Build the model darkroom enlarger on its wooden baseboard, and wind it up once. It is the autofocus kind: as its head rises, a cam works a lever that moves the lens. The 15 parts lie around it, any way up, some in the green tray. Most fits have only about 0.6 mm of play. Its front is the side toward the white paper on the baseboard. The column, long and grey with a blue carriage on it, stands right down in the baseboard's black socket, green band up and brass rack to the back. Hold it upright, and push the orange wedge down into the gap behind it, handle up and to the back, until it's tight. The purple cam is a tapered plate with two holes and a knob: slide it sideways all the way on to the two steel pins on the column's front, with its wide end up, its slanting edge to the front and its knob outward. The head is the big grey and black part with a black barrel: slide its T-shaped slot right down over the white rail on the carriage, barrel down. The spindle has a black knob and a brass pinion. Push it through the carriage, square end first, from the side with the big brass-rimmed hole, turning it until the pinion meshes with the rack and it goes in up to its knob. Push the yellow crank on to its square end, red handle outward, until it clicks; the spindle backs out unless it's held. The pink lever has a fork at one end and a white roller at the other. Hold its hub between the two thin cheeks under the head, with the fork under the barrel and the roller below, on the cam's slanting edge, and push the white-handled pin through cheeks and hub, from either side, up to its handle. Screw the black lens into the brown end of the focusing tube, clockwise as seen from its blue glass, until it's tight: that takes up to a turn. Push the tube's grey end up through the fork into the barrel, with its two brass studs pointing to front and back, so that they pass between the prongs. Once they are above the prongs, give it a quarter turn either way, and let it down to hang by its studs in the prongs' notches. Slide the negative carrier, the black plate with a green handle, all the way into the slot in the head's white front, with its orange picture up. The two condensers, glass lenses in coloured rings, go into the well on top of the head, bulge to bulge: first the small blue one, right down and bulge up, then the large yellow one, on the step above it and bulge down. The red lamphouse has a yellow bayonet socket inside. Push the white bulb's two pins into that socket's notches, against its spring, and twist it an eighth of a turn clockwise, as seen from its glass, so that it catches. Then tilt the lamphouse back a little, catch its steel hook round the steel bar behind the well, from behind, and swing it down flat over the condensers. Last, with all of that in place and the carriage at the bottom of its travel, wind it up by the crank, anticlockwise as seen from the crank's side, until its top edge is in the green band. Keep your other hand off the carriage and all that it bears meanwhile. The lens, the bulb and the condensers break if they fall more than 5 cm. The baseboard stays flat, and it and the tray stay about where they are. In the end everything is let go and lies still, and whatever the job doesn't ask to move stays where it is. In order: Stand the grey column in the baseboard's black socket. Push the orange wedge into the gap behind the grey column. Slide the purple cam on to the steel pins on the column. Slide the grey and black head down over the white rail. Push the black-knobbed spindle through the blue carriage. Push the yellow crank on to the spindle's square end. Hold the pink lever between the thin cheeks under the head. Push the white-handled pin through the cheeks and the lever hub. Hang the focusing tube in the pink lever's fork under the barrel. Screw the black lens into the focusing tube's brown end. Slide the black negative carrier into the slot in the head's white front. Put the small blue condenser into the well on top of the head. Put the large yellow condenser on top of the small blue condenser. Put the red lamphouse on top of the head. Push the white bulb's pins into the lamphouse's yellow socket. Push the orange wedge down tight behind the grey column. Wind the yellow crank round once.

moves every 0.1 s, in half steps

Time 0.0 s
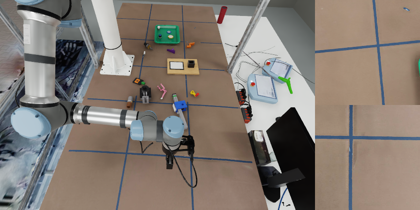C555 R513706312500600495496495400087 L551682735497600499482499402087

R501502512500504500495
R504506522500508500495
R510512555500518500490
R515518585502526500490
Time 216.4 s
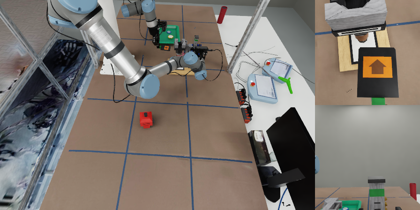C555 R573684517504499600600500496047 L503696527525597497484501401018

L537486522492468497490
L536492514496482498490
L527496509498490500490
L519498506
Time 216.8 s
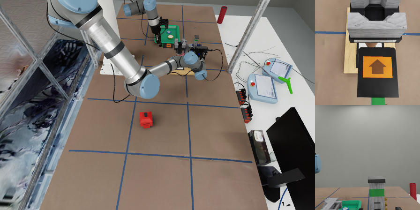C555 R573684517504499600600500496047 L507695529527596497495499400018

L511502505
L506502503
hold
hold
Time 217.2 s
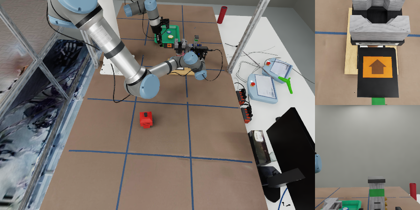C555 R573684517504499600600500496047 L508695529526596498496499400018

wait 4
R501500508
R500500516
R501500526
R502500536
R501502546
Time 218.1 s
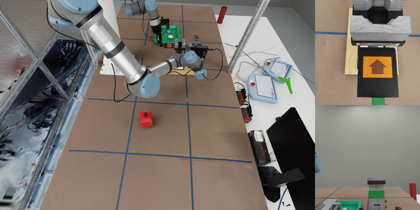C555 R573684519504499600600500496047 L508695529526596498496499400018

R500502552
R500502556
R500500558
R499500550
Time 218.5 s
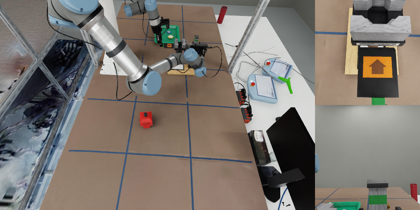C555 R573684525504499600600500496047 L508695529526596498496499400018

R501500542
R499502530
R500502520
R500502514
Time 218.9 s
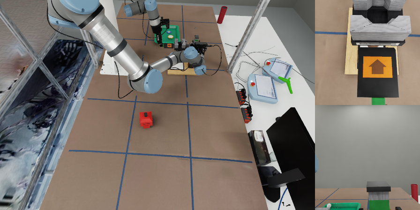C555 R574684528504499600600500496047 L508695529526596498496499400018

R499502510
R499500508
R499500506
R498500504500500500460
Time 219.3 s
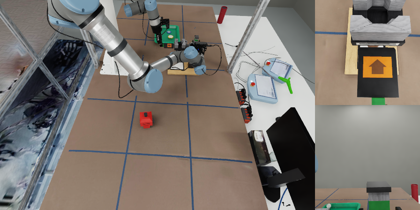C555 R574684529504499600600500496047 L508695529526596498496499400018

R498500504500500500460
R498500502500500500460
hold
R500500500500500500462
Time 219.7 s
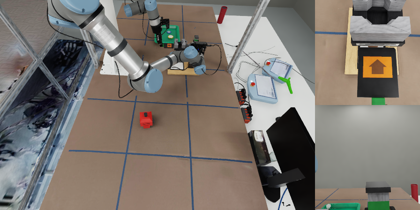C555 R574684529505499600600500495031 L508695529526596498496499400018

R498500500500500500469
R498500500500500500469
R498500500500500500469
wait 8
L502502500500500498490
L502504498498500496490
L504504498
L504504498
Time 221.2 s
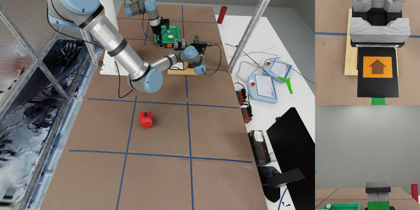C555 R573684530505499600600500495031 L508695529527596497496499400018

L506502499
L508502499
L512500501
L514500500
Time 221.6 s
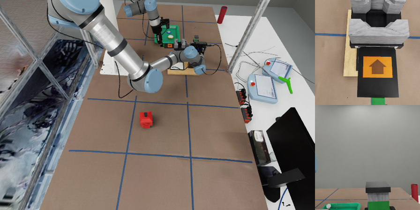C555 R573684530505499600600500495031 L509695529528596497496498400018

L514502500
L512502501
L512500501
L512498501
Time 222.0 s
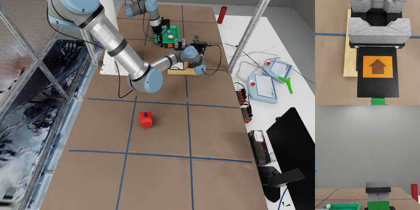C555 R573684530505499600600500495031 L510696529527596497495498400018

L510498501
L504498500
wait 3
L506500499
L510500499
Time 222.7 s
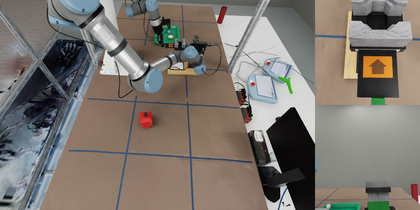C555 R573684530505499600600500495031 L511695529528596497496498400018

L522500500
L532500499
L542500499
L548500499
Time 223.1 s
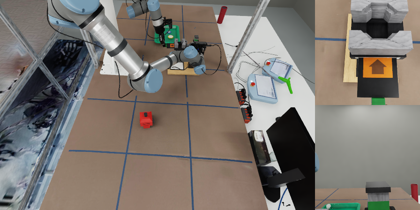C555 R573684530505499600600500495031 L514695529528596497496498400018

L552500498
L554500498
L554500498
L554498498
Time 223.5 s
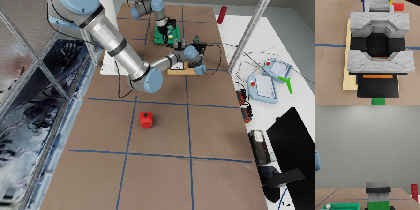C555 R573684530505499600600500495031 L521695529528596497496498400018

L548498499
L540500498
L532500499
L524500499
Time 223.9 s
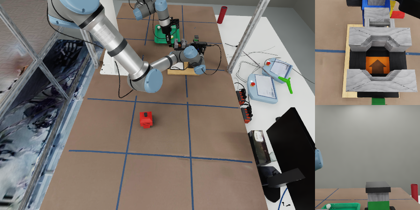C555 R573684530505499600600500495031 L526695528528596497496498400018

L516500500
L512500501
L506500499
hold
